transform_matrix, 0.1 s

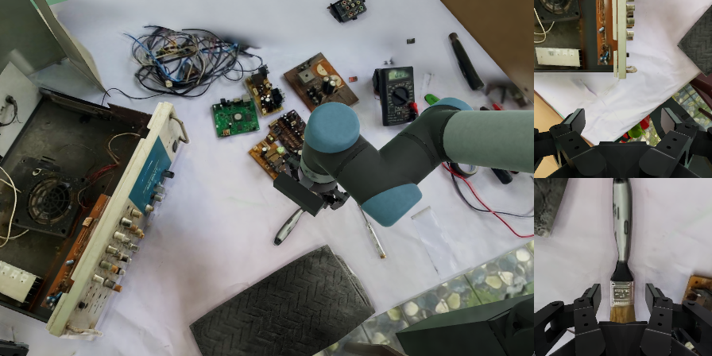R 424 -114 28, 0 0 -100, 88 47 0, 50. L 330 390 315, -1 3 -100, -67 -74 -1, 85. Camera 186 91 853, 35 -15 -93, -40 -92 0
right matrix: -0.472 0.881 0.001 0.424 0.881 0.472 0.001 -0.114 0.001 0.002 -1.000 0.028; gripper: 0.050
left matrix: 0.741 -0.671 -0.011 0.330 -0.671 -0.741 0.025 0.390 -0.025 -0.011 -1.000 0.315; gripper: 0.085

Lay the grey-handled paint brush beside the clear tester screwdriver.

right matrix: -0.473 0.881 0.002 0.423 0.881 0.473 0.001 -0.114 0.000 0.002 -1.000 0.026; gripper: 0.009
left matrix: 0.741 -0.671 -0.011 0.330 -0.671 -0.741 0.025 0.390 -0.026 -0.011 -1.000 0.315
